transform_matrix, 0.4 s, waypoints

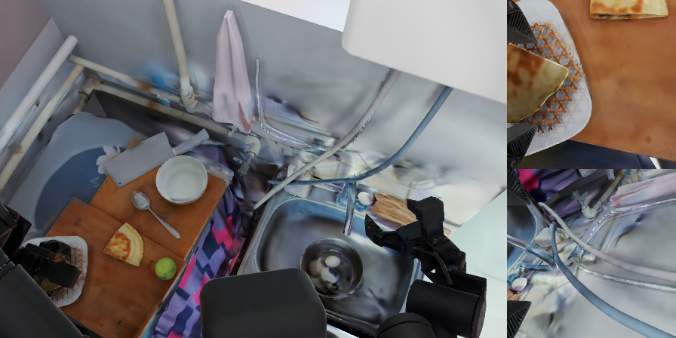R 371 -326 205, 77 24 -60, 28 -96 -2, 103. L 296 486 77, 4 -2 -100, -92 40 -5, 93. Camera 0 0 1252, 43 -2 -90, -7 -100 -1
right matrix: 0.577 0.285 0.765 0.371 0.159 -0.958 0.237 -0.326 0.801 -0.016 -0.599 0.205; gripper: 0.103
left matrix: -0.397 -0.917 0.044 0.296 -0.918 0.397 -0.018 0.486 -0.001 -0.047 -0.999 0.077; gripper: 0.093

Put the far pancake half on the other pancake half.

left matrix: -0.387 -0.921 0.045 0.296 -0.922 0.387 -0.016 0.486 -0.002 -0.048 -0.999 0.081; gripper: 0.103
